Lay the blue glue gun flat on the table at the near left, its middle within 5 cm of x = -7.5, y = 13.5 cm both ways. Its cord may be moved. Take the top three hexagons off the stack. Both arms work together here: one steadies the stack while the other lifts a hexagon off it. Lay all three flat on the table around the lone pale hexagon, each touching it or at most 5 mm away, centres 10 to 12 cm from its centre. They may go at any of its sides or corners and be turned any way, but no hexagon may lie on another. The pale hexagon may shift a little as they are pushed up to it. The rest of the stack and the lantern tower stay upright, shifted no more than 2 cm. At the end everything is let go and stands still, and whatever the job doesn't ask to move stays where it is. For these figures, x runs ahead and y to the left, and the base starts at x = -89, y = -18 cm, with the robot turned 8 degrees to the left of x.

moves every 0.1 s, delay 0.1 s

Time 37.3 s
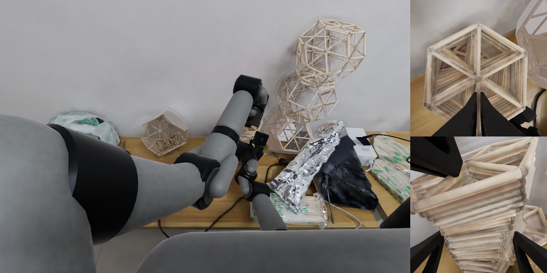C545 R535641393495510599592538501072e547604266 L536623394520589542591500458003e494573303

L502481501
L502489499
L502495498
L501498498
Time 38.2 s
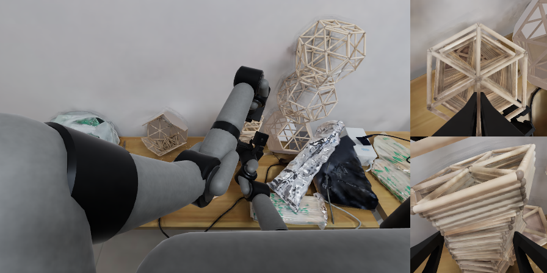C545 R535641393495510599592538501072e547604266 L536618395520588543591500458003e494573303

hold
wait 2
L489500498500502500497
L478501496500505500497
L465505494499507500497
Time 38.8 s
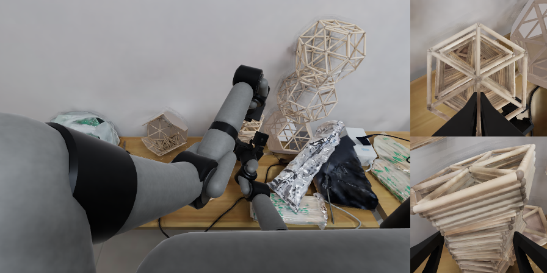C545 R535641393495510599592538501072e547604266 L535617394522588542589499455003e491574303

L459506493499508500497
L459504494500508500497
L459504494500508500497
L460504494499508500497
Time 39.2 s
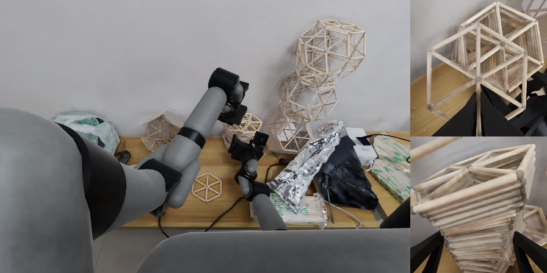C545 R535641393495510599592538501072e547604266 L521619390529588539583497445003e474578301

L459504494500509500497
L474501498501506500497
L477510498500504501497e472492497
L480517495500506499497e471492494
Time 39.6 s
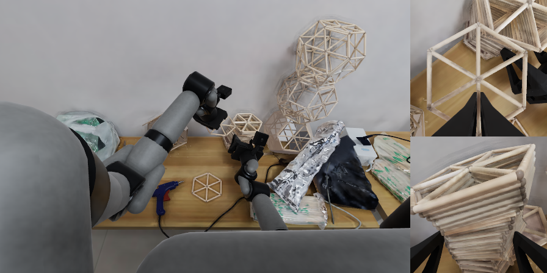C545 R535641393495510599592538501072e547604266 L509621387533588534577496437003e458577299

L468522496501506500497
L471530494500505501497
L483535490499505500497
L490537488499505499497
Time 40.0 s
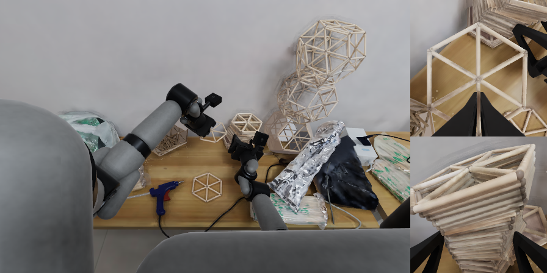C545 R535641393495510599592538501072e547604266 L501631385538587532570495429003e448575296

L489524494
L497523492499501501497
L508525488
L511526487501502500497
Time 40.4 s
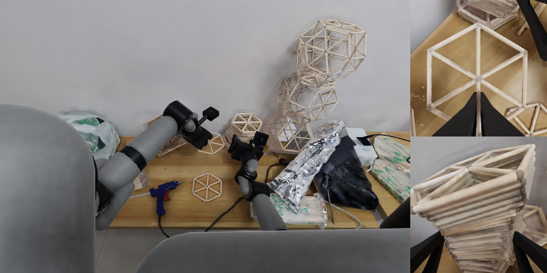C545 R535641393495510599592538501072e547604266 L499639382538587530569495428003e447578293

L507523488
L504517494
L505514497
L506512497501501500497
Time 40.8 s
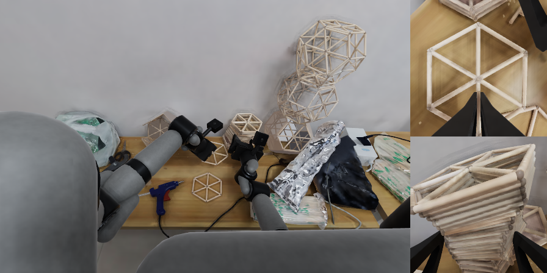C545 R535641393495510599592538501072e547604266 L503648377539587530568495427004e449582290

L505512496
L502510497
L501507499
L501507501
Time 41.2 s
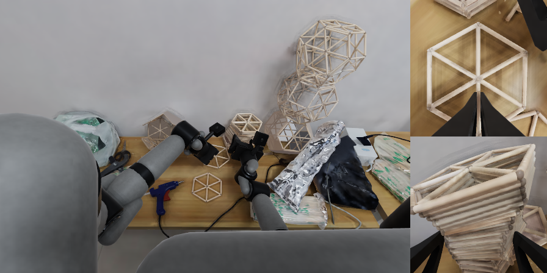C545 R535641393495510599592538501072e547604266 L505651376539587529567494426003e450583290

L500509501
L500509500
L500507500
L500504501
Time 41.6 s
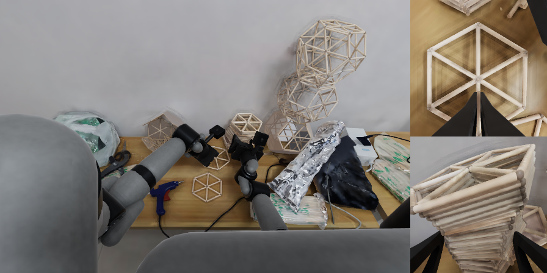C545 R535641393495510599592538501072e547604266 L505654376539587529567494426003e451584289

L500502501
hold
L499502501
L499502501
L499502501
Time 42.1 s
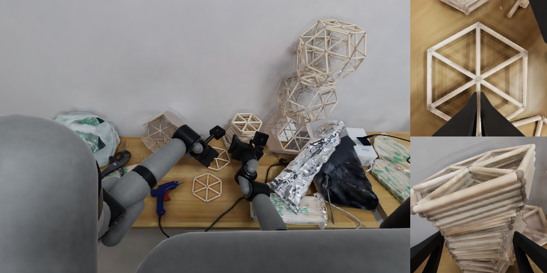C545 R535641393495510599592538501072e547604266 L505655376539587529567495426003e451584289

hold
hold
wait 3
L499502500
L498505499502500500497
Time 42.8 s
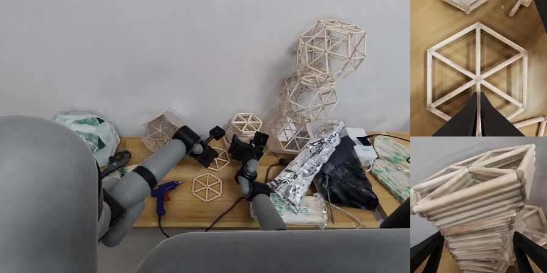C545 R535641393495510599592538501072e547604266 L505655376539587530567495426003e451584289

L498506498503500500497
L497505497
L495504497
L497500499
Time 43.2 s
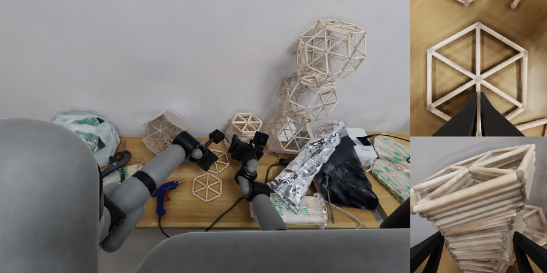C545 R535641393495510599592538501072e547604266 L504658375539586532567497426003e451585288

L497500498
L498499498
L498499498
L499498499
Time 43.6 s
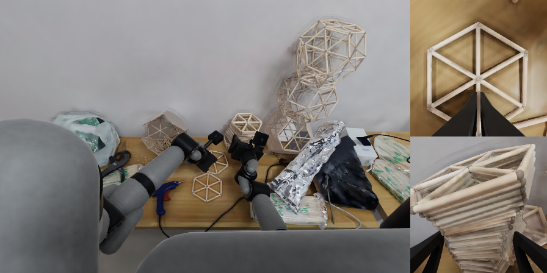C545 R535641393495510599592538501072e547604266 L503659374539587532567497426003e451586287

L500498499
L500498500
L500498500
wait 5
L500498500501500500517
L500498500501500500517
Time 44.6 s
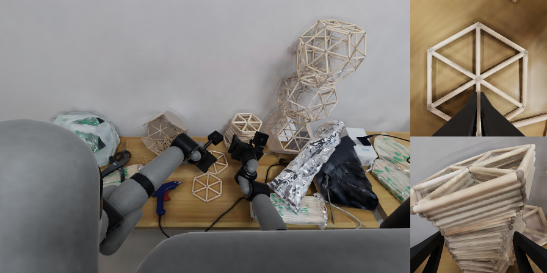C545 R535641393495510599592538501072e547604266 L503659374539586532567498426005e450586287

L500498499500500500513
L499498499
L500488500
L502478500
